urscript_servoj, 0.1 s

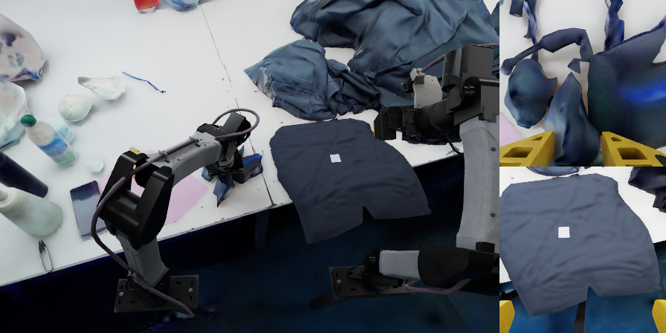R joints -12 77 97 -83 -6 -10, 276 -318 308, 46 2 -89, 0 -100 -2, 94. L joints -33 105 71 -43 -11 -42, 337 100 62, 29 4 -96, 17 -99 1, 32. Camera -105 46 849, 49 -3 -87, -5 -100 0
servoj([-0.2077, 1.3464, 1.6897, -1.4565, -0.1104, -0.1728]) # right
rq_move(0) # right
servoj([-0.5767, 1.8397, 1.2448, -0.7484, -0.1880, -0.7269]) # left
rq_move(169) # left

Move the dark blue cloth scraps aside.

servoj([-0.5727, 1.8315, 1.2810, -0.8225, -0.1700, -0.7262]) # left
rq_move(255) # left
